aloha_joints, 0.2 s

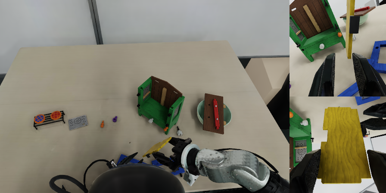R joints -36 -77 14 -43 -73 -49 18, 251 -66 152, 52 61 -60, -70 70 10, 59. L joints -14 53 -55 -23 -9 -10 21, 241 4 86, 70 -71 0, -66 -65 -38, 23. Camera 19 2 671, 63 -3 -78, -2 -100 2
[-0.251, 0.918, -0.964, -0.409, -0.164, -0.173, 0.360, 0.28, -0.632, -1.342, 0.247, -0.742, -1.279, -0.854, 0.312, 0.72]

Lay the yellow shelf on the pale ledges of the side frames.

[-0.244, 0.916, -0.971, -0.416, -0.154, -0.172, 0.360, 0.25, -0.693, -1.298, 0.310, -0.739, -1.324, -0.886, 0.354, 0.23]
